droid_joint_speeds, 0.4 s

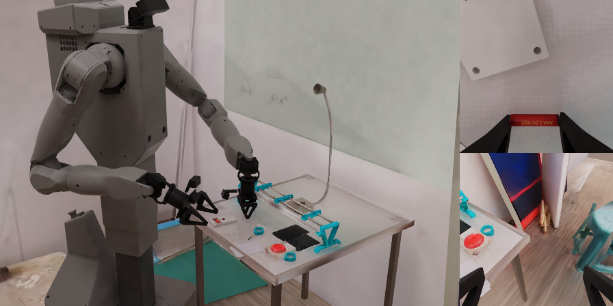R joints 31 -4 -3 125 -5 -26 0, 446 -252 200, 93 0 -37, 0 -100 -1, 89. L joints 26 42 -61 -96 -48 -14 75, 442 155 15, -3 -2 -100, -46 89 0, 44. Camera 994 -1602 950, -31 89 -34, 94 33 0

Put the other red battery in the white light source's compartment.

[0.00, 0.00, 0.00, 0.00, 0.00, 0.00, 0.00, 0.01, -0.01, 0.02, 0.02, -0.12, 0.02, 0.13, 0.09, 0.56]
